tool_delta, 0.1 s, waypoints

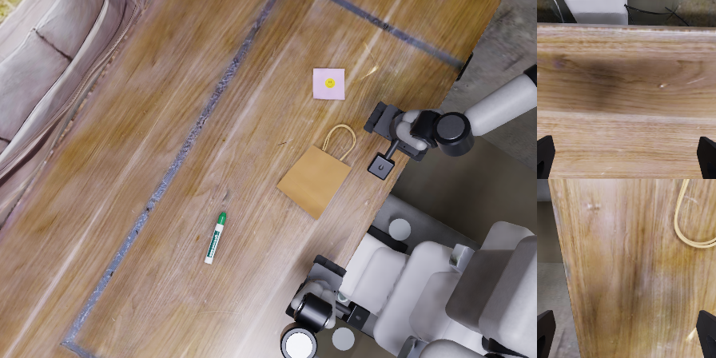R 272 1246 237, -2 100 4, -85 -3 52, 89. L 98 1248 -90, 1 100 2, -50 2 -87, 89. Camera 1375, 0 99 11, 100 0 0

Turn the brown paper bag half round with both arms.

R502503502500500500495 L497495502500500500493
